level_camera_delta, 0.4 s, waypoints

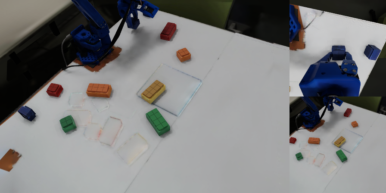R -93 496 681, 5 100 2, 43 -4 90, 30. Camera 536, -9 80 59, 99 11 0

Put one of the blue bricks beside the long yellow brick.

R554489461504555498470
